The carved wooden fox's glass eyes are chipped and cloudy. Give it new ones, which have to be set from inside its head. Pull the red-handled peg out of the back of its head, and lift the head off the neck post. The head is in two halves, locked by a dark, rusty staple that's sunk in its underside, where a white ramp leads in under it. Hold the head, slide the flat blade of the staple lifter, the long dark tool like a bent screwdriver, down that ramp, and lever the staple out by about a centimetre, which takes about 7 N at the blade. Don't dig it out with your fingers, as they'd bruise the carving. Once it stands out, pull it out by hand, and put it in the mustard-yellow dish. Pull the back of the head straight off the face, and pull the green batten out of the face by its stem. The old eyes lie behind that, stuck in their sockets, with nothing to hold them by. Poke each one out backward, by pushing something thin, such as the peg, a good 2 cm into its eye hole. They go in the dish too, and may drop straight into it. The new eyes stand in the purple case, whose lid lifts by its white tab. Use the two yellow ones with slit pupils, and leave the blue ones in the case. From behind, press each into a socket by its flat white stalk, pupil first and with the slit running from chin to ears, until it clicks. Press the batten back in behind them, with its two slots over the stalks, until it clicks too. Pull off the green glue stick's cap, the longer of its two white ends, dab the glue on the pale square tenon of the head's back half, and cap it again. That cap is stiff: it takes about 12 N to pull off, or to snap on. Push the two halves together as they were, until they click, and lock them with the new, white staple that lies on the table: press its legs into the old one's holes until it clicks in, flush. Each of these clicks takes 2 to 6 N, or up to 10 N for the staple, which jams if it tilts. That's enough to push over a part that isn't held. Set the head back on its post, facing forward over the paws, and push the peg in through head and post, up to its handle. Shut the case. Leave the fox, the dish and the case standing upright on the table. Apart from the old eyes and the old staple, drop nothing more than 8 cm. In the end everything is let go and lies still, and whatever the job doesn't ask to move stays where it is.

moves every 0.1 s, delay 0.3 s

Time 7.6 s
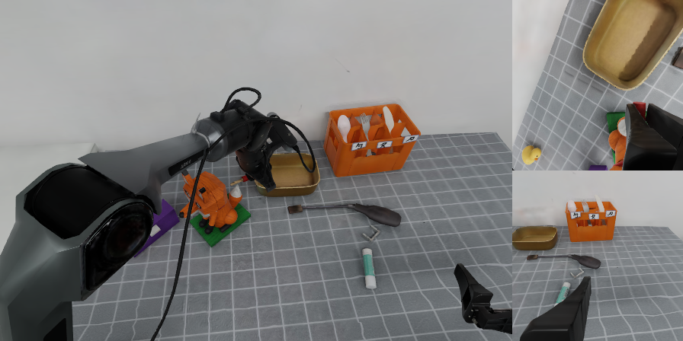C549 R586608294500533595600498501100 L500625356505594534546528416013

L521504468495526497490
L518508467494526497490
L511513467493525498490
L506516467492525498490
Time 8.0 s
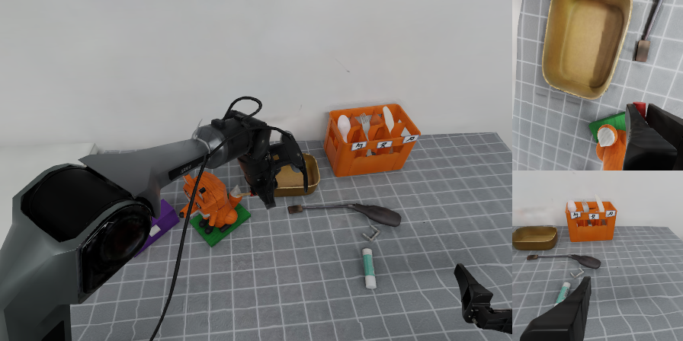C549 R586608294500533595600498501100 L505630345515597520519517403013

L502518468492525497490
L499518471492524497490
L499512481495518497490
L498513490497512498490
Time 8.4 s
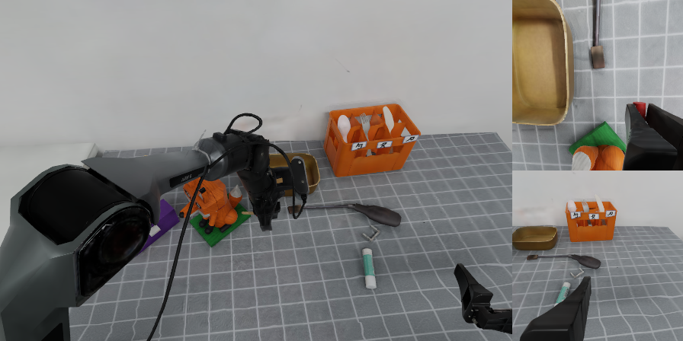C549 R586608294500533595600498501100 L507636335520598507497508400013

L499513495498507498490
L500514497499506498490
L501513498499505498490
L501510498499505498490
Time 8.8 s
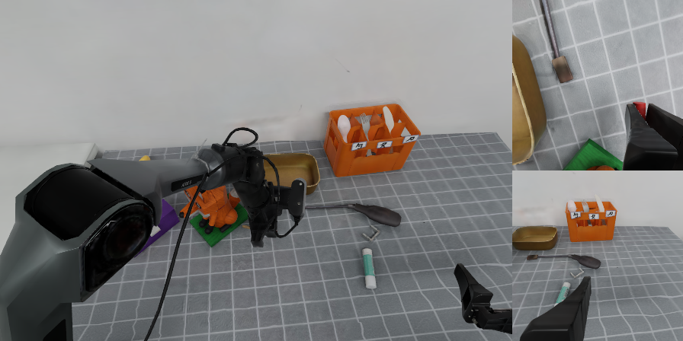C549 R586608294500533595600498501100 L506642328523597496479501402013

L501507499499504499490
L500505499499503499490
L500504499499503499490
L500504499500503499490
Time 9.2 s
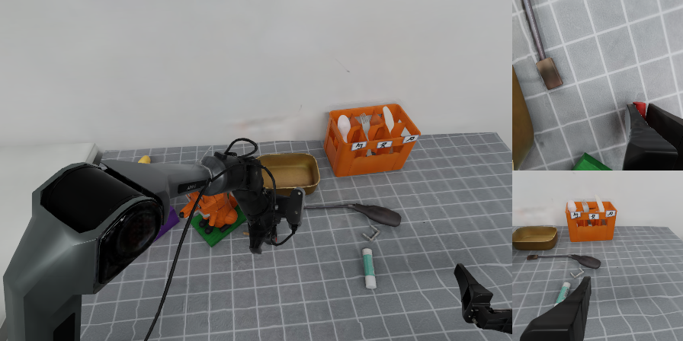C549 R586608294500533595600498501100 L506647327524597494476500403013

L500505499500503499490
L500502499500503499490
L500502499
L500502499
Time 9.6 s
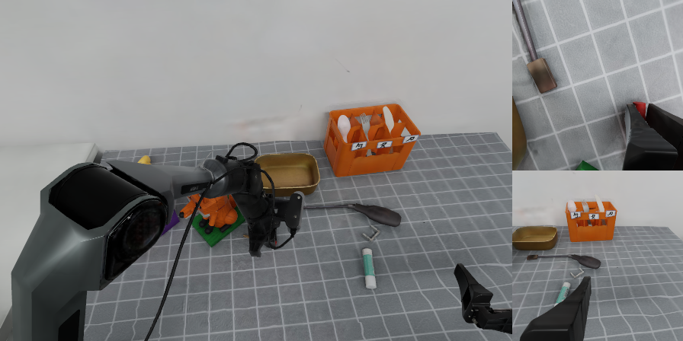C549 R586608294500533595600498501100 L506649326524597493474500403013

hold
hold
hold
hold
